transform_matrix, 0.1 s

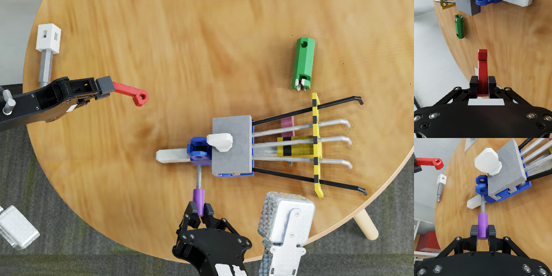R 418 18 42, 73 50 -46, 5 -71 -70, 12. L 546 128 127, 49 -62 -61, -3 68 -73, 11. Camera 309 -208 715, 28 31 -91, 10 -95 -29
right matrix: 0.677 0.051 0.734 0.418 -0.490 -0.713 0.502 0.018 0.549 -0.700 -0.457 0.042; gripper: 0.012
left matrix: -0.870 -0.032 0.492 0.546 -0.378 0.684 -0.624 0.128 -0.316 -0.729 -0.607 0.127; gripper: 0.011

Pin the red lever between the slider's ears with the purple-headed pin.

right gripper: 0.000
left matrix: -0.883 0.115 0.455 0.541 -0.244 0.715 -0.655 0.121 -0.401 -0.689 -0.603 0.128; gripper: 0.000
